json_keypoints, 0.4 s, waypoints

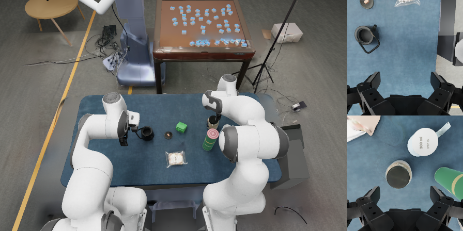R 537 -287 190, 0 0 -100, -98 20 0, 85. L 324 244 311, -2 1 -100, -100 2 2, 85. Camera -159 11 1263, 54 -1 -84, -2 -100 0
{"right": {"points": [537.4, -286.4, 310.1, 588.7, -297.0, 190.1, 485.9, -276.4, 190.2]}, "left": {"points": [326.5, 243.0, 430.9, 271.5, 245.4, 312.0, 376.4, 243.3, 309.8]}}

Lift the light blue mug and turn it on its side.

{"right": {"points": [488.4, -357.0, 270.2, 540.2, -357.6, 149.9, 435.2, -356.2, 150.5]}}
